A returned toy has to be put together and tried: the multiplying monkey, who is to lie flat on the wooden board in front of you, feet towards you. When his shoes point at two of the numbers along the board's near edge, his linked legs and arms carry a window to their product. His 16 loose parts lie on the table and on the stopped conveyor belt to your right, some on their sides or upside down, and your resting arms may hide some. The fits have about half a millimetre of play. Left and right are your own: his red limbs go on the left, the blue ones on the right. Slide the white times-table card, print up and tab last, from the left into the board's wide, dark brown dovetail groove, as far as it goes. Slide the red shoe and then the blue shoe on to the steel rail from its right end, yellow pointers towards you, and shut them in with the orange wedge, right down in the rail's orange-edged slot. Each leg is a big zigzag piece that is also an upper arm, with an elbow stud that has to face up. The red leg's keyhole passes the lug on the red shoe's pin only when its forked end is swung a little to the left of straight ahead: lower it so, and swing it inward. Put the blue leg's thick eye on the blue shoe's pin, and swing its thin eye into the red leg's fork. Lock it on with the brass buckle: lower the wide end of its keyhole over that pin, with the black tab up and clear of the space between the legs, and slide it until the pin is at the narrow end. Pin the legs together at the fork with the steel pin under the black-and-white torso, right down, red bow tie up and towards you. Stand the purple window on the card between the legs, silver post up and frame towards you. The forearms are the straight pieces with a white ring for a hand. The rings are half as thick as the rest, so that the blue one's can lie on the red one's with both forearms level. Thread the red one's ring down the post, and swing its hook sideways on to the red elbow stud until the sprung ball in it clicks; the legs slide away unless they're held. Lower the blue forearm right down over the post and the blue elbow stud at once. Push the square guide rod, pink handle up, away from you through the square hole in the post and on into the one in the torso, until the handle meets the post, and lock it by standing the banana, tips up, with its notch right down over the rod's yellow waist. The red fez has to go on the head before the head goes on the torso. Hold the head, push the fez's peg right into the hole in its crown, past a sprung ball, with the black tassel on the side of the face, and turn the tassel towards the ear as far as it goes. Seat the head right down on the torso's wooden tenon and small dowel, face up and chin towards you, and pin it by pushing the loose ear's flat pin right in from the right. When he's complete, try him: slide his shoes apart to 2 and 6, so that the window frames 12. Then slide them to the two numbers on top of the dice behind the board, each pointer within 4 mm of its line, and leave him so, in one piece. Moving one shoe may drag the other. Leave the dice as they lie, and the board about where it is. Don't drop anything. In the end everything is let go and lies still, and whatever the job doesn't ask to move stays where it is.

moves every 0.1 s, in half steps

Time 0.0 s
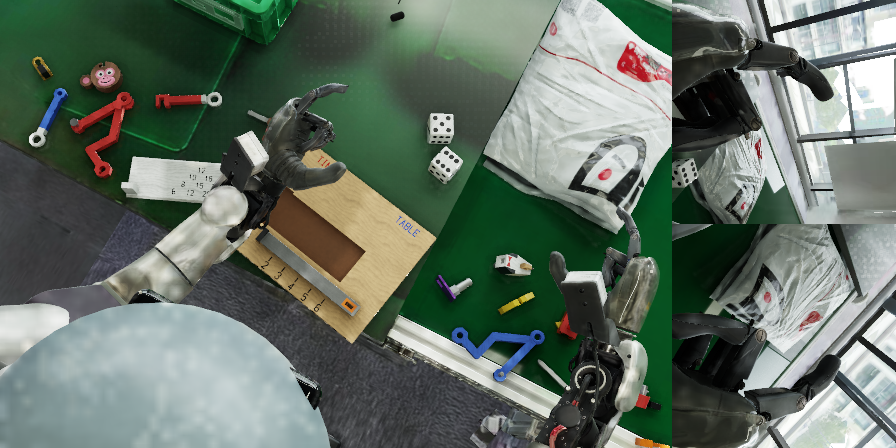C574 R585736309455533583570456555090e552732211 L500714338594471482491529405088e421731277

R493508486488492493460 L481510502504504513460
R485516469475484485460 L461522506509510529460
R487522460471482481478 L449530509512510534481
R486522458469482482494 L451528508512510534500e415510532
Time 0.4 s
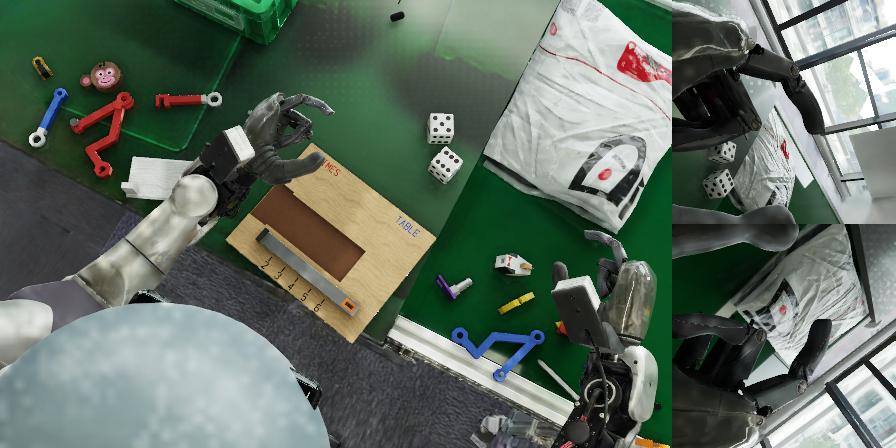C574 R581739303450550571559460570045e555732205 L493718339596490475479531407047e411733280

R487522460469484482500 L452528506510512535500e416504534
R487522460471484481500 L450528506511512537500
R487522460471482481500 L450528506512510534500
R487520460469482482500 L451528508512510534500
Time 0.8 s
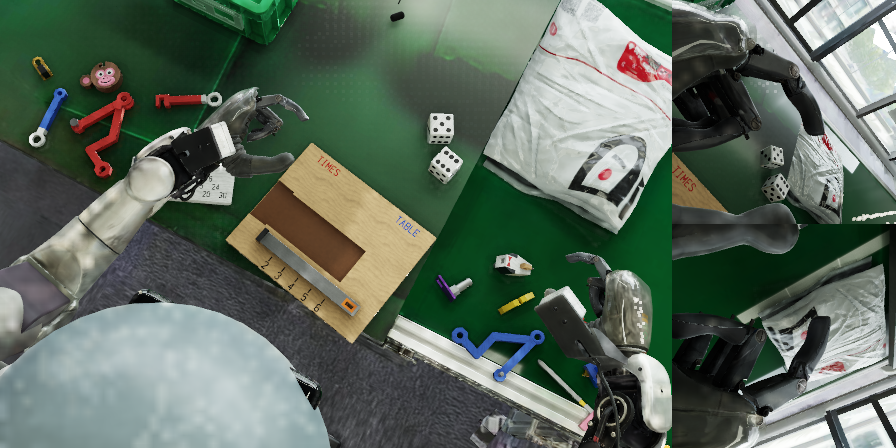C574 R578743296450570551545470584044e561730198 L484724340593516467464531412046e397733286

R487520460469482482500 L451528508510512535500
R488520461471482481500 L451526508512512534500
R488520461471482481500 L451526508512512534500
R488518461472482483500 L452524507513510536500
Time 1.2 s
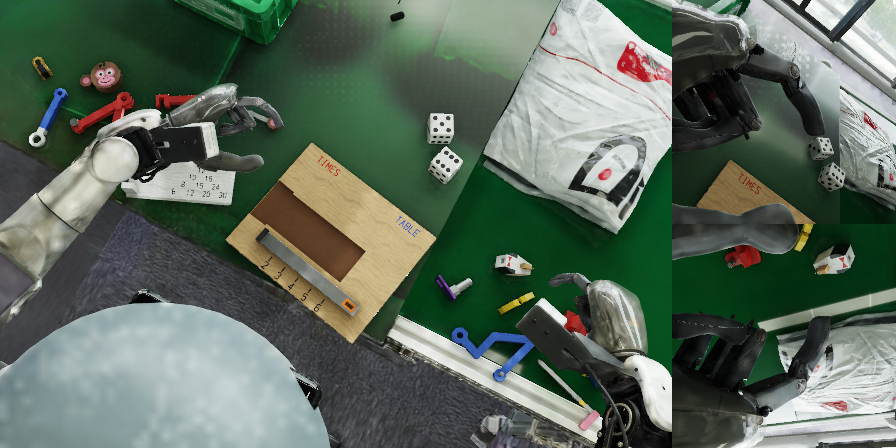C574 R574747288454584528529485594044e567727194 L474729342583541461449526418046e385729292

R489516463472482483500 L452524510513510536500
R487516464471482481500 L452524510512512534500
R488514466471482481500 L452524510512512534500
R488514466473482480500 L453524509512510534500
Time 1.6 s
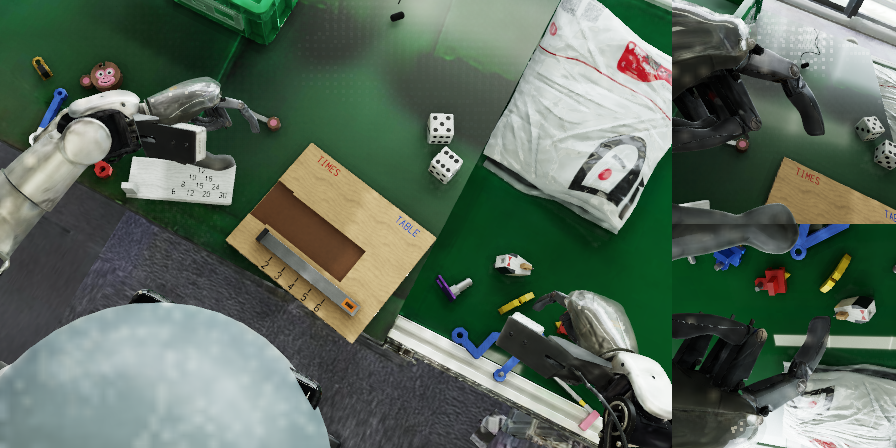C574 R570752280463593502515504599044e572724193 L464735343566563459436518425046e376724298

R490514465473482480500 L453524509512510534500
R488514466472482483500 L452524510512512534500
R496506482486490489500 L452522510512512534500
L453522509512512534500
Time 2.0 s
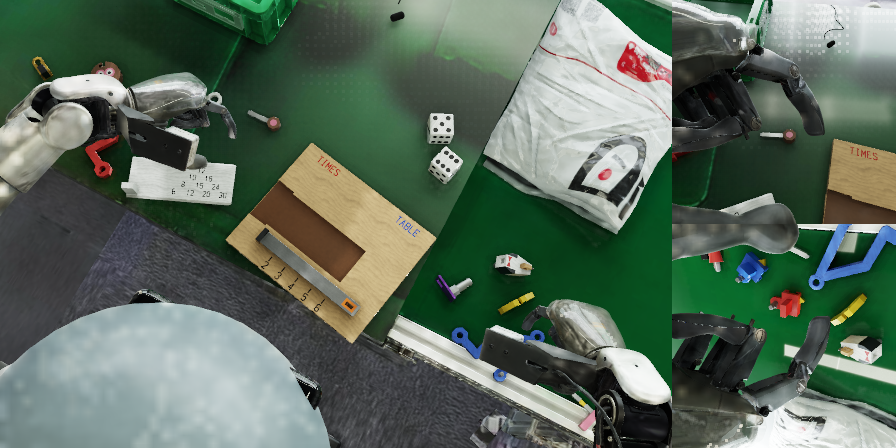C574 R568754275472595485507517598044e575721194 L454740344545580460427507432046e370718303

R504500500e513488496 L453522509512510534500
Re514488498 L452522510512510534500
R508498498 L456520510510510531500
L464516508510510524500
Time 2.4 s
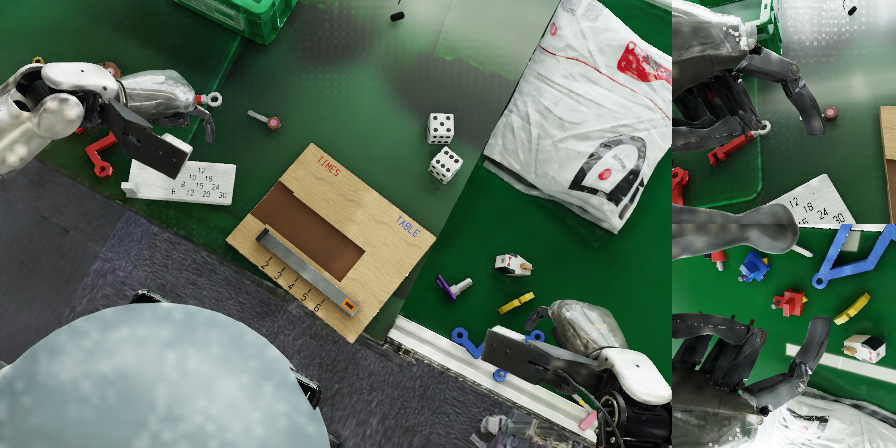C574 R569754275473595485507517598044e576720193 L445745346522591464422494438046e366712307

L472512507508508521500
L484506503503504512500
L488506503504502509500
L486508502503504512500
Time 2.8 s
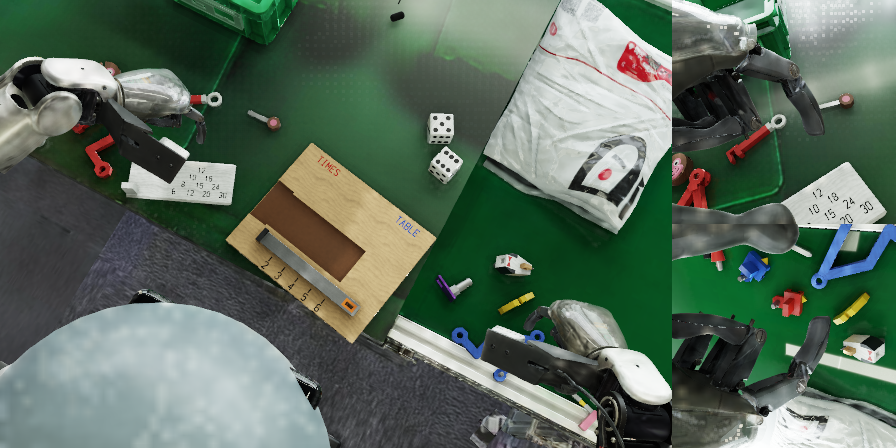C574 R569754275473595485507517598044e576720193 L441747347512593466421489440046e365710308

L484506503503504512500
Re511490499 L487504504503502507500
Re511490499 L489506501503502507500
R504500498 L489506501502502508500
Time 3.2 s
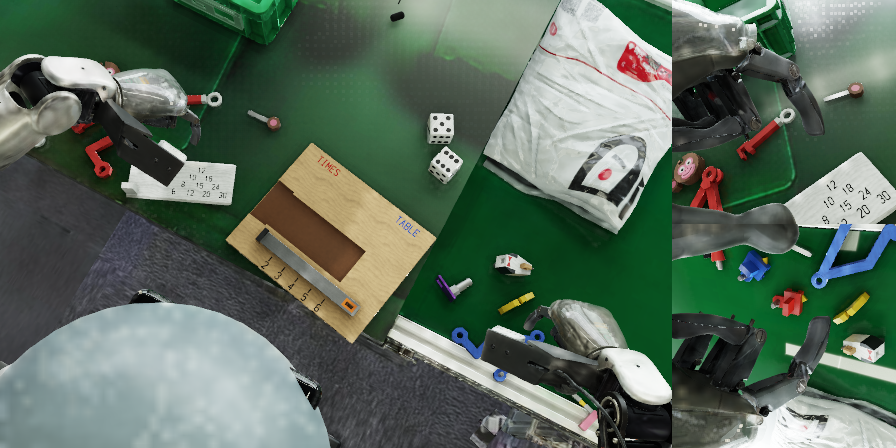C574 R569754275473595486507517598044e577719193 L439748347506595468420485441046e365709309

L490504503502502508500
L488504503503502507500
L492504502
hold
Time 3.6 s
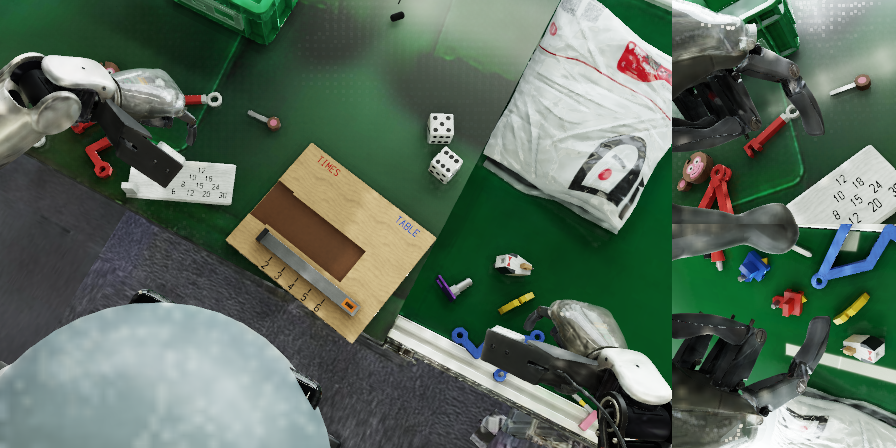C574 R568754275473595486507517598044e577719193 L437749347502595469421483442046e364708309

hold
hold
hold
L486516498501486497490
L471532496503472492490
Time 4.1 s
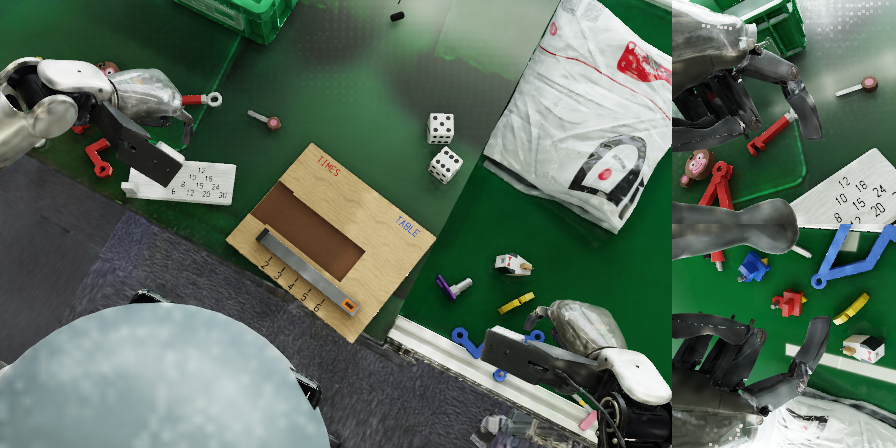C574 R568754274473595485507517598044e578719193 L436750348507596471424486436038e362709307

L460544491501468493500
L459546489499468494500
L460546491501466493500
L461546488501466493500
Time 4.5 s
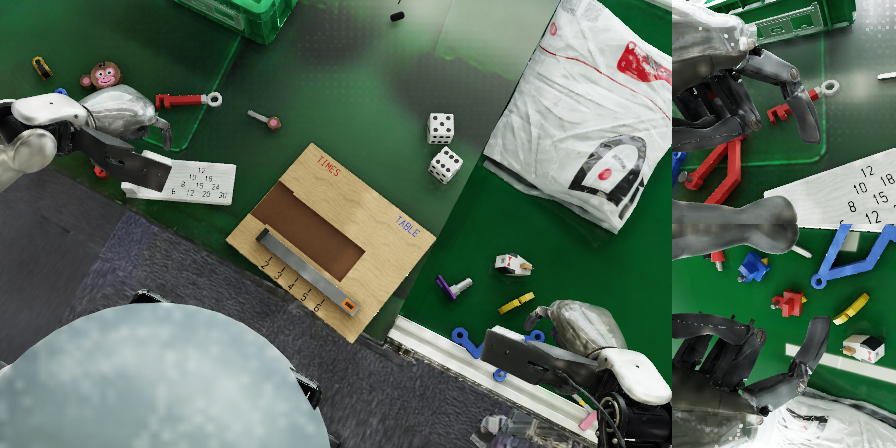C574 R568754274473595485507517598044e578718193 L428759347519595477441492419036e356713296

L462546485500466491500
L463546487500466491500
L463546487500466491500
L463546489500466491500
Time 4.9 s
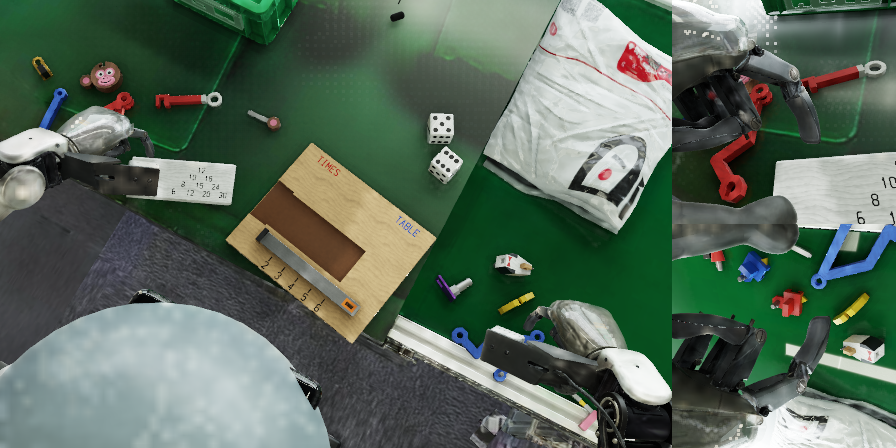C574 R568754274473595486507517598044e578718193 L421767346531594485462497407036e352716285

L478532491498480496500
L480528490498484496500
L477526498502480495500
L474530493500478496500
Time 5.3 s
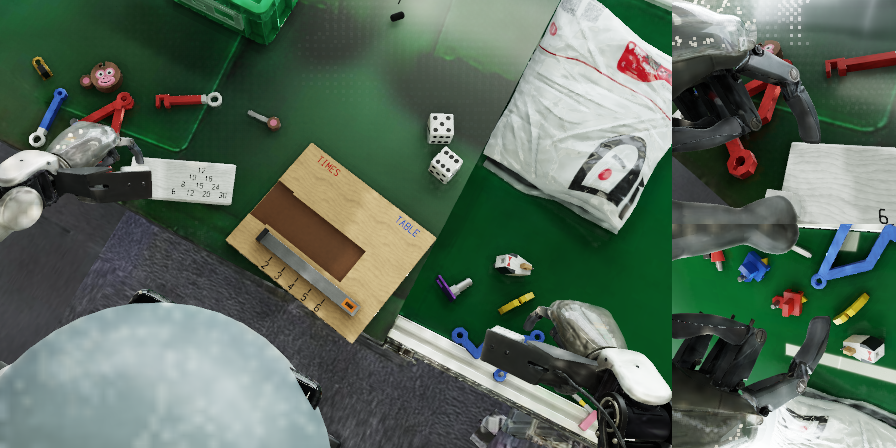C574 R568754274473595486507517598044e578718193 L417771345535593490474499404036e352718279

L487518495498486496500
L488516494499490498500
L488514497501488497500
L487516495499488498500
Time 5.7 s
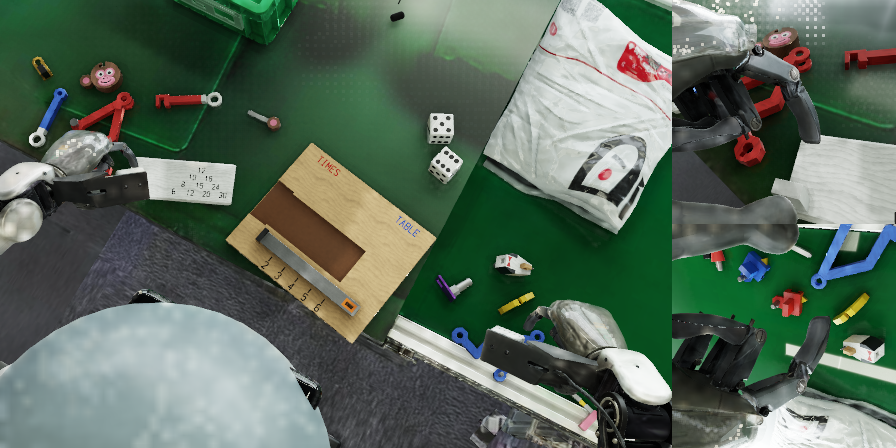C574 R568754274473595486507517598044e578718193 L414775344538592494483500401036e353720275

L490512498499490498500
L490510498499492498500
L490512498499492498500
L490512498501492497500
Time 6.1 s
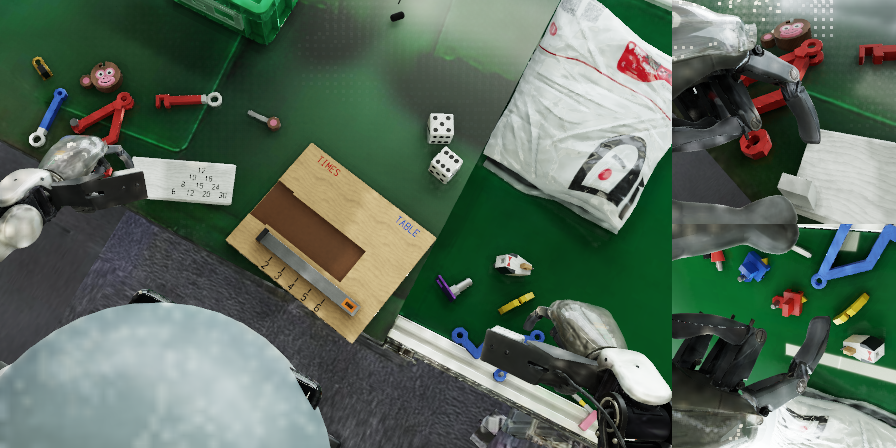C574 R568754274473595486507517598044e578718193 L413777344540592496489501401036e354721273

L492510497501492497500
L495508498
L497504499
hold
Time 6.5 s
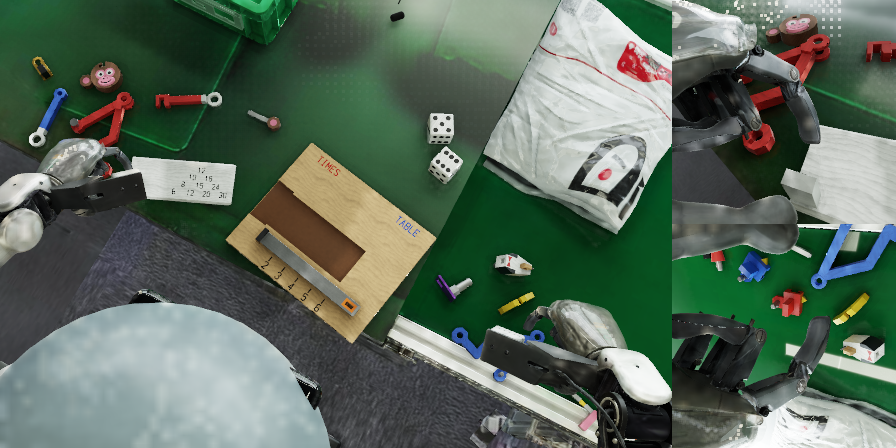C574 R568754274473595486507517598044e578718193 L412778344541591497491501400035e354722271

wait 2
L500512500500500500491
L502520499500500500491
L504520498
L504516498
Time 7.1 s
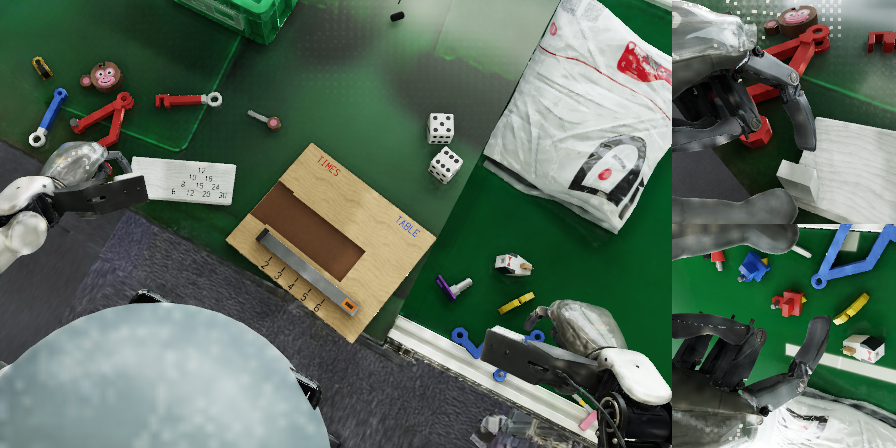C574 R568754274473595486507517598043e578718193 L412780344541591497491501400027e355722271

L504510498
L504510498
L504510500
L504510500
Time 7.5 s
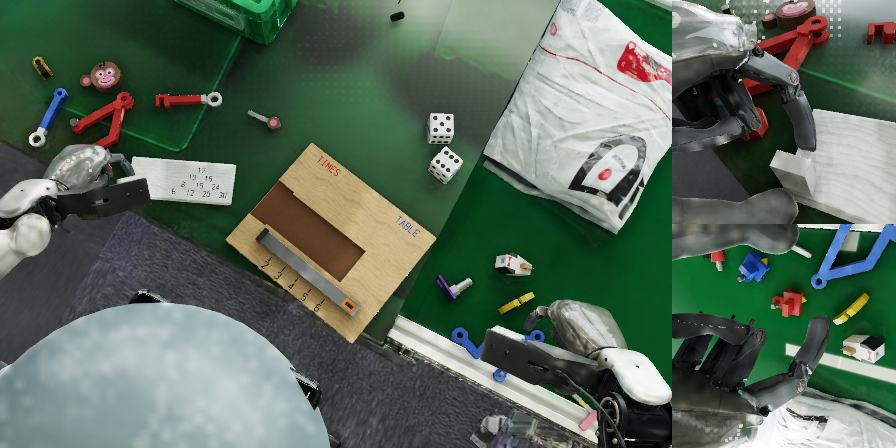C574 R568754274473595486507517598043e578718193 L412783344541591497492501400027e357723271

L504508500
L503510501
L503506501500500500476
L502502499500500500476
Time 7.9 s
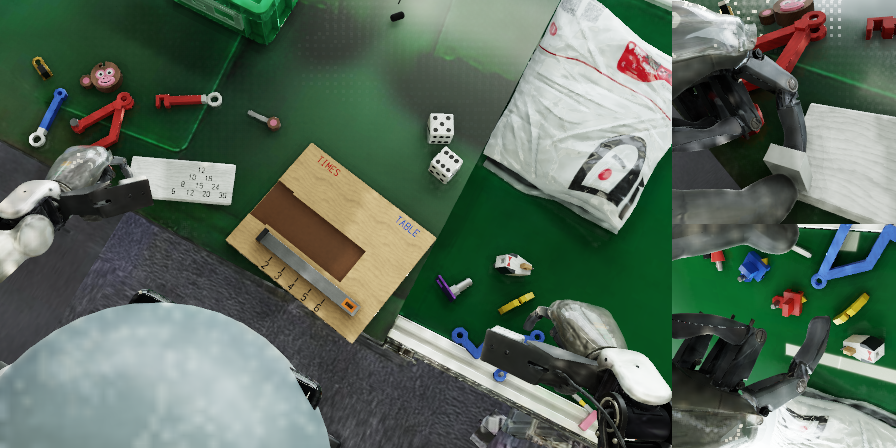C574 R568754274473595486507517598043e578718193 L413784344541591497491501400009e358724272

L502500499500500500495
L502500499500500500495
L502500499499500498495
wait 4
L500478500
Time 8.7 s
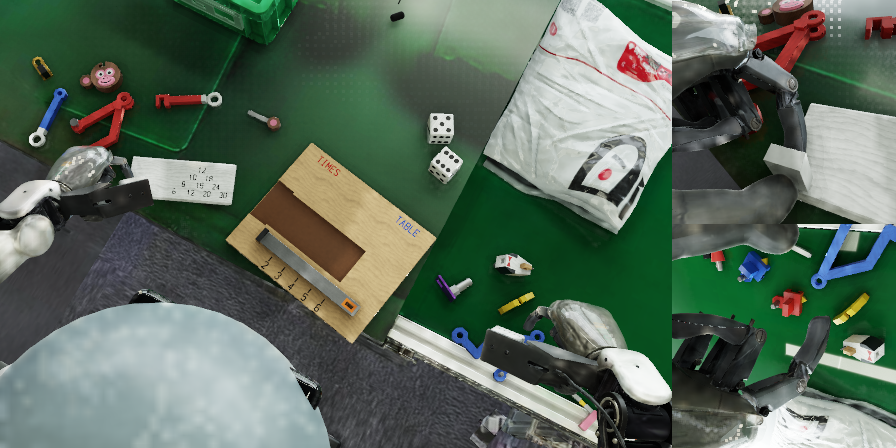C574 R568754274473595486507517598043e578718193 L413784343541591497492500400009e357724272

L500456500
L510452515501512502495
L521462525501524502495
L533470540503530501495
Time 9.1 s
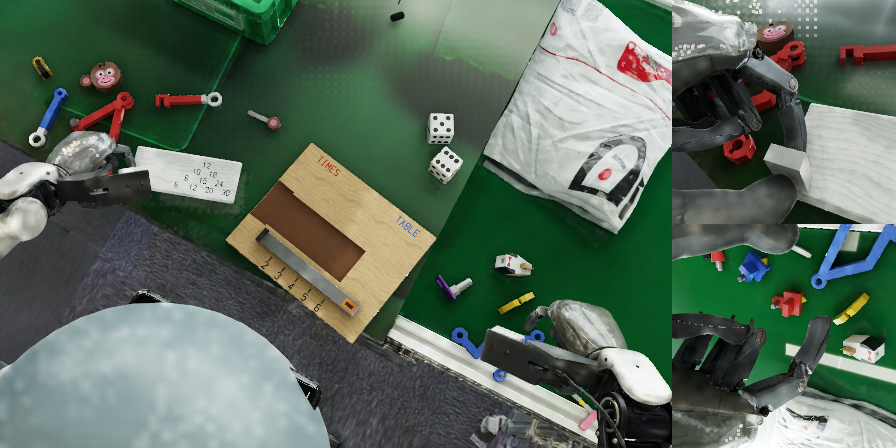C574 R568754274473595486507517598043e578718193 L416776346541591492480500402009e356721277

L537484544502534504495
L539486548502534504495
L537484549503534501495
L537486549503534501495
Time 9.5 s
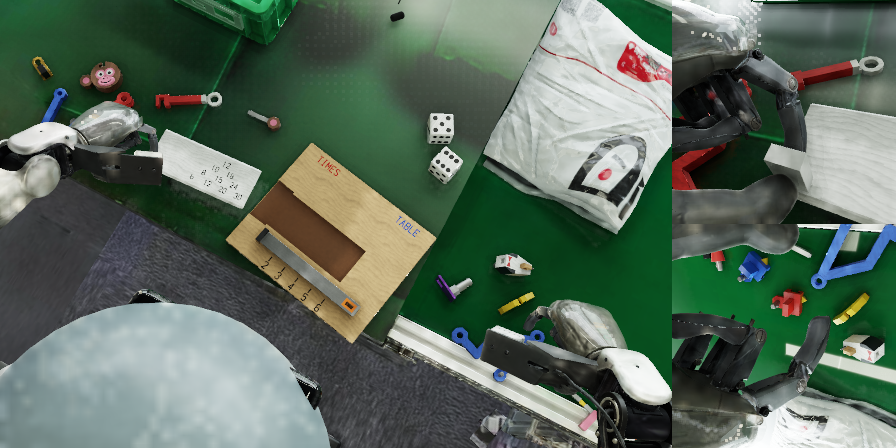C574 R568754274473595486507517598043e578718193 L424774354536591481456499410009e361720291

L534488548504530503495
L523488533503518501495
L523496524500514500495
L524508517501516502495
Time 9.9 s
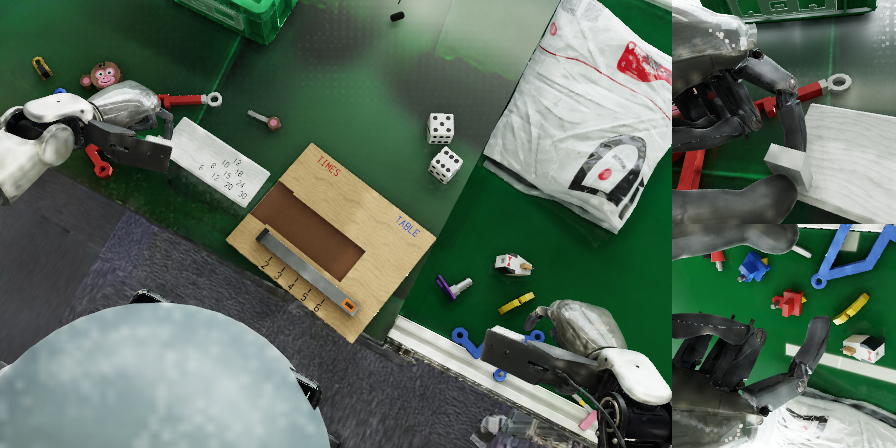C574 R568754274473595486507517598043e578718193 L429774360532592477443499418009e368718300

L525504519502516499495
L518500514500510500495
L511504508
L507510501
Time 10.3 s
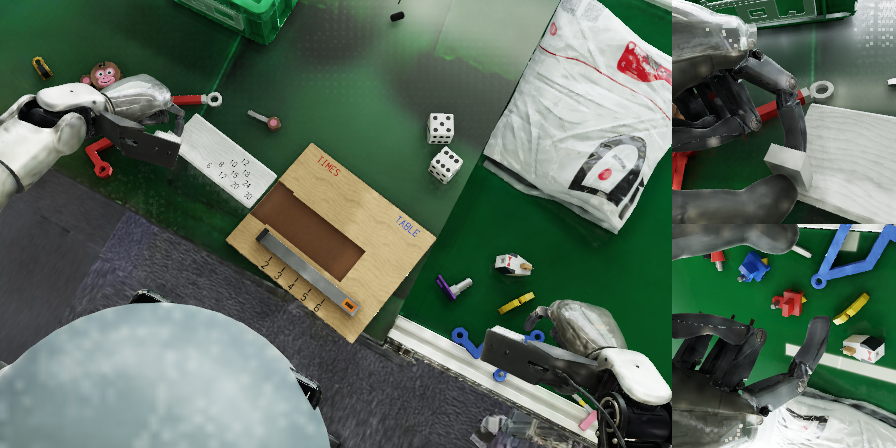C574 R568754274473595486507517598043e578718193 L432775362530592475438499422009e372718304

L504512498
L504510500
L504510500
L505510497
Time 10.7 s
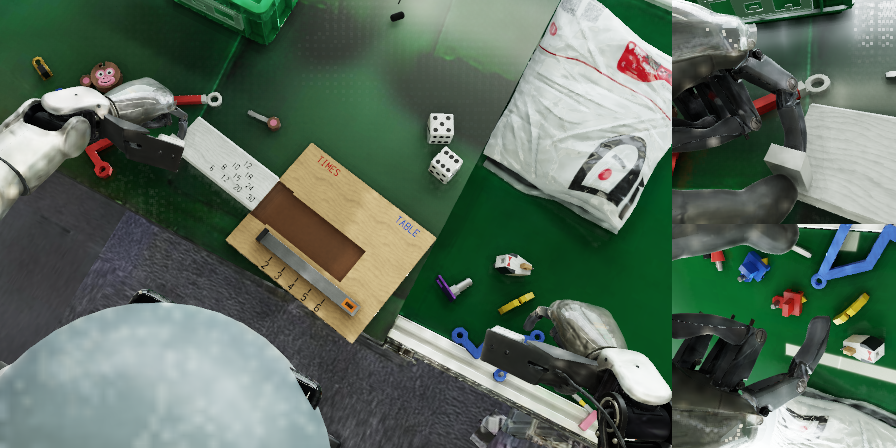C574 R568754274473595486507517598043e578718193 L433777361530592475438499422009e374719304

L504510498
L502506499
hold
hold
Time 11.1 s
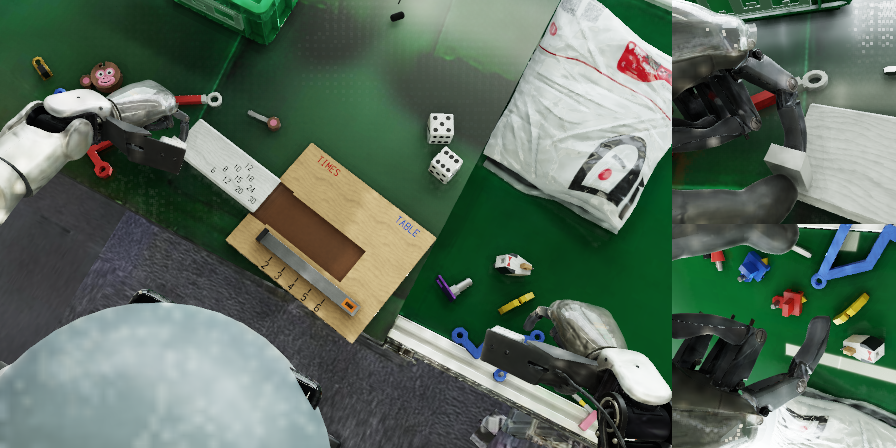C574 R568754274473595486507517598043e578718193 L433778361530592475438499422009e375719304

hold
L504502498502502499495
L505506497
L504504498
hold
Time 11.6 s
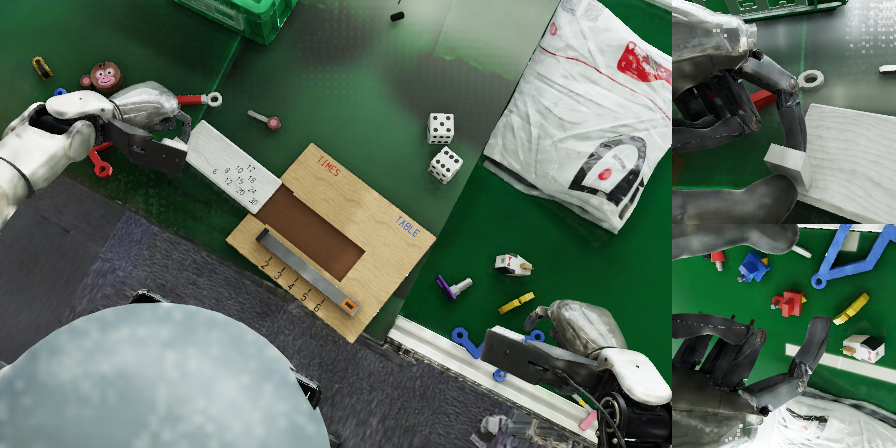C574 R568754274473595486507517598043e578718193 L434779361530592475437500422009e376719304

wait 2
L500504500
L500506500
L502506499
L502506499
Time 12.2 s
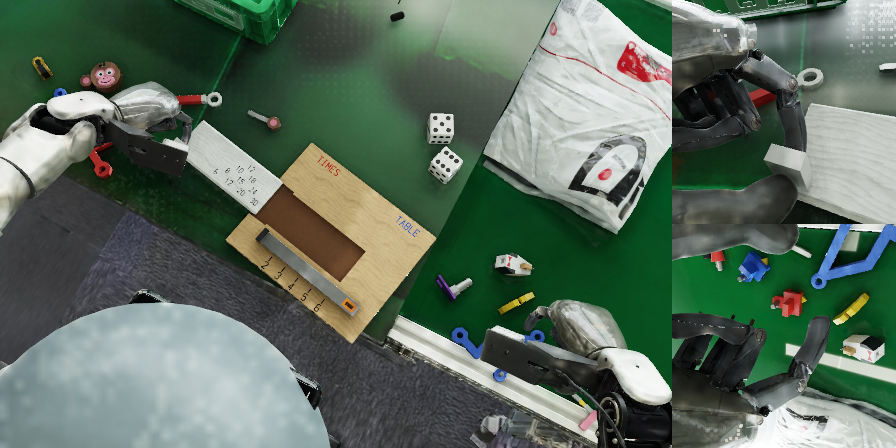C574 R568754274473595486507517598043e578718193 L434780361530592475437500422009e376719304

L501506497
L501508497
L501508497
L501510497
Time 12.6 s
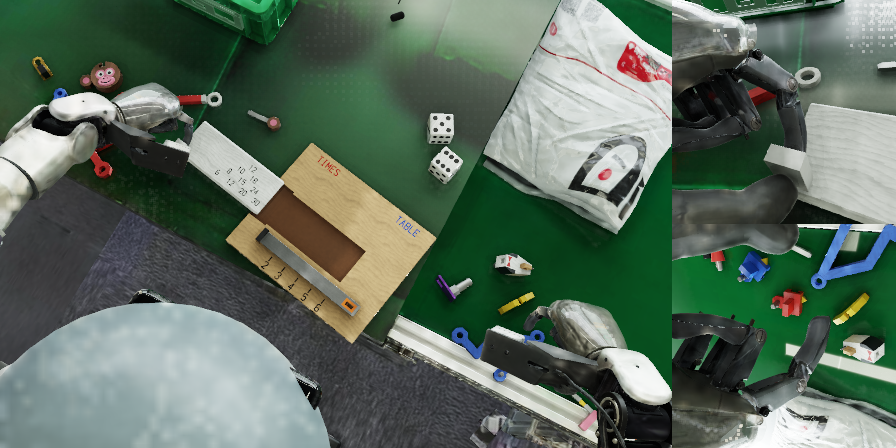C574 R568754274473595486507517598043e578718193 L435781361531592476437500422009e377720304

L502508495
L505504491e495496504
L508504489e495496503
L505502493
